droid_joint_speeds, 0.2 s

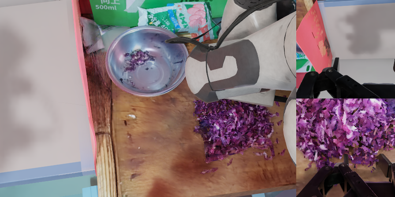R joints 4 31 0 -122 -2 152 22, 569 -210 10, 0 0 -100, 31 95 0, 53. L joints 1 -63 8 -160 2 125 5, 349 294 403, 46 -2 -89, 2 100 -2, 87. Camera 71 18 969, 47 -5 -88, -10 -99 0

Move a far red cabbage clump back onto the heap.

[0.00, 0.00, 0.00, 0.00, 0.00, 0.00, 0.00, 0.39, 0.00, 0.00, 0.00, 0.00, 0.00, 0.00, 0.00, 0.00]
